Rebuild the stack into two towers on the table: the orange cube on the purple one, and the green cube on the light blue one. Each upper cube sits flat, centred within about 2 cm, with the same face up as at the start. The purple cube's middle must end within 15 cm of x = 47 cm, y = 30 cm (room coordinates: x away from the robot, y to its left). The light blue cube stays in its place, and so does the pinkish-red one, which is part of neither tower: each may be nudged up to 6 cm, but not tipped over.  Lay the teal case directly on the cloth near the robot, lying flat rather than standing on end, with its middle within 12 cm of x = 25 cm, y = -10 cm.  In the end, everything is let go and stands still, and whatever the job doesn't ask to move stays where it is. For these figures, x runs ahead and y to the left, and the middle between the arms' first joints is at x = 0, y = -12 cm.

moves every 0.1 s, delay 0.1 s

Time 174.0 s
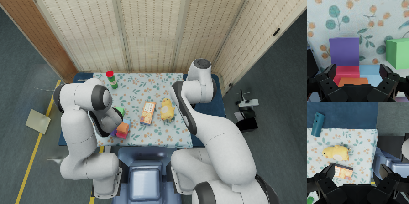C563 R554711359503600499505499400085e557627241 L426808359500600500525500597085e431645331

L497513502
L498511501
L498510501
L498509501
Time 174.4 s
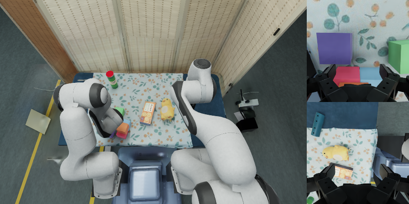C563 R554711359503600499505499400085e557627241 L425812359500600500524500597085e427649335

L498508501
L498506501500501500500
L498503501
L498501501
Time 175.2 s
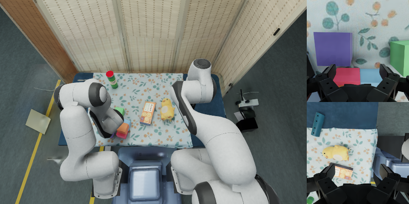C563 R554711359503600499505499400085e557627241 L425815359500600500524500597085e426652337

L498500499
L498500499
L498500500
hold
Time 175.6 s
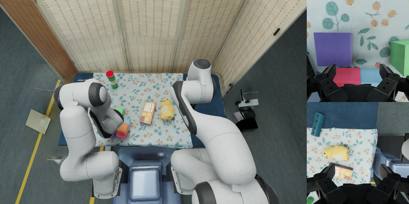C563 R554711359503600499505499400085e557627241 L425815359500600500525500597085e425652337

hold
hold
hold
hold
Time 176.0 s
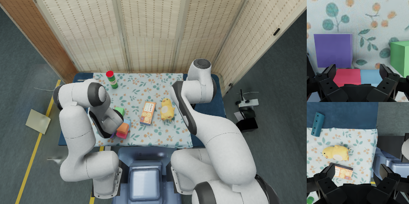C563 R554711359503600499505499400085e557627241 L425815359500600500525500597085e424652337

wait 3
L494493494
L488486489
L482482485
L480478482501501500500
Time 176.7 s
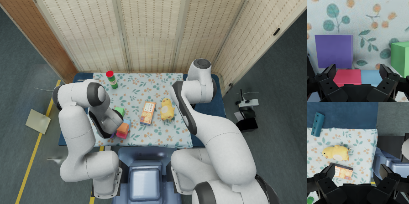C563 R554711359503600499505499400085e557627241 L423815358500600500525500597085e423652337

L480478482
L483480483
L485486484
L488491485501503499500
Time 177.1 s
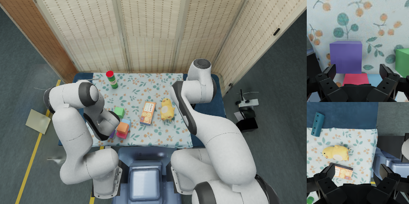C563 R554711359503600499505499400085e557627241 L417812354499600501524499597085e417650334

L491497487500503499500
L494501489
L496503491
L500506494
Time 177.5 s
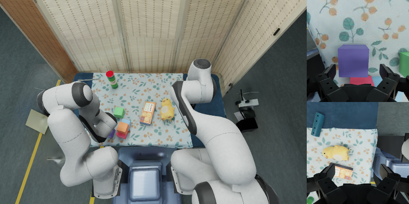C563 R554711359503600499505499400085e557627241 L414811351499600501524499597085e411649332

L502508494
L502510495
L502510496
L502508497
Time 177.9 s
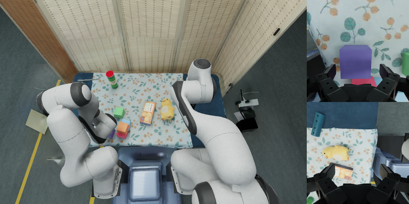C563 R554711359503600499505499400085e557627241 L414813349499600501525500597085e409651333

L502505499
L502503500
L502502500500501499500
L502502501e503499501
